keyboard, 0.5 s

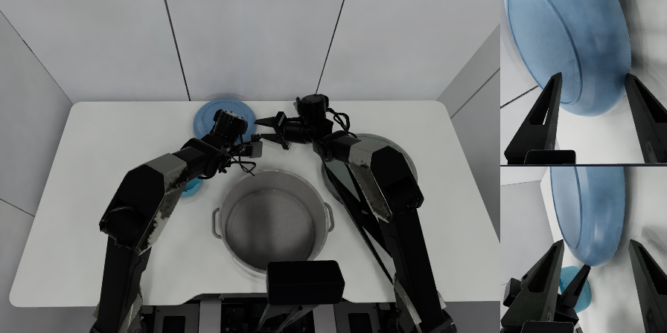R 40 721 502, -82 42 38, 38 91 -18, 55. L -65 721 462, 1 73 68, -5 68 -73, 54. Camera 764, 1 88 47, 100 -1 0

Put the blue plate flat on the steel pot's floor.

R> a35 w16 i2 j3 L> d1 r14 s1 x1
